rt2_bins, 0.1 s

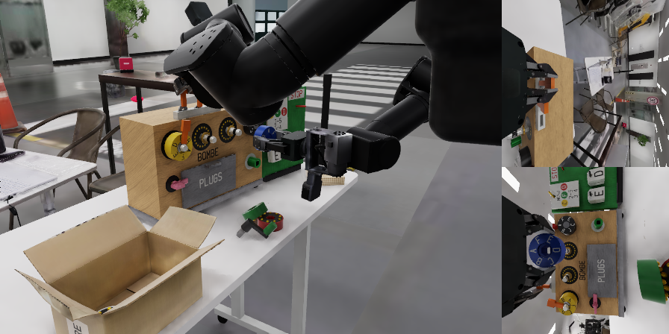R 441 -71 216, 100 -9 1, 9 100 -1, 66. L 589 62 348, 84 -9 -54, -10 -99 1, 22. Camera -128 780 500, 55 -76 -33, -81 -58 0

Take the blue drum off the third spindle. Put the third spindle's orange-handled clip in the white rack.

0 128 128 128 128 128 128 195 128 128 128 128 128 128 255
